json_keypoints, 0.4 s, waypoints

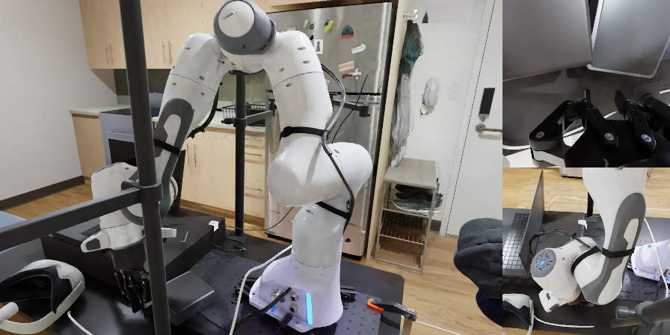R 355 194 31, -24 8 -97, -95 17 25, 44. Camera -149 623 574, 43 -85 -30, -89 -45 0
{"arm": {"points": [384.7, 184.8, 146.8, 386.0, 188.3, 22.6, 324.6, 199.5, 39.0]}}

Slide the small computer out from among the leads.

{"arm": {"points": [344.8, 185.3, 139.7, 363.2, 193.0, 17.1, 300.2, 203.0, 25.1]}}
